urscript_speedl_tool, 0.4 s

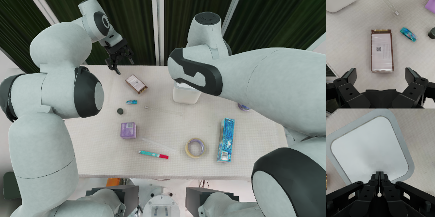R 122 675 415, 0 100 0, 82 0 -57, 1. L -194 765 549, 34 88 -34, -71 0 -71, 85. Camera 865, 0 92 38, 100 0 0

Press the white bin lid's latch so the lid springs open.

speedl(in_tool([0.000, 0.001, 0.026, 0.00, 0.00, 0.00]), a=5) # right
rq_move(255) # right
speedl(in_tool([0.000, 0.000, 0.000, 0.00, 0.00, 0.00]), a=5) # left
rq_move(0) # left
